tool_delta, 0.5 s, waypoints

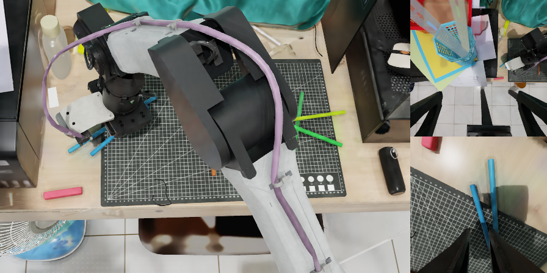R -71 796 366, -13 99 -7, -53 -1 84, 22. L -283 393 260, -4 88 47, 100 1 8, 90. Camera 845, 10 91 41, 99 -11 0

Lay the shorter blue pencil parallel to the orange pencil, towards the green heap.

R523494521507502471501 L500500500
